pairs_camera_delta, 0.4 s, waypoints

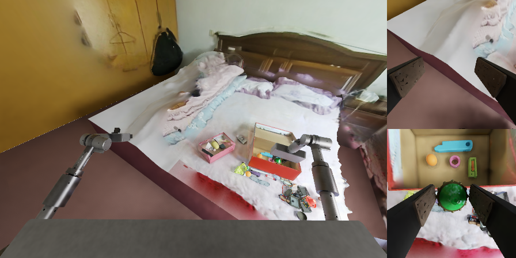R 556 201 865, 12 51 85, 90 30 -31, 49. L -443 48 842, 0 1 100, 100 -2 0, 78. Base. Camera 918, 1 -73 -68

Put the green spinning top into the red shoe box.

R: position x=-1 y=-36 z=+9 rotation rx=+0.8 ry=-0.8 rz=-1.3 grip=-6 | L: rotation rx=-0.1 ry=+0.0 rz=-0.1 | base forward=+0 left=+0 turn_left=+0.2
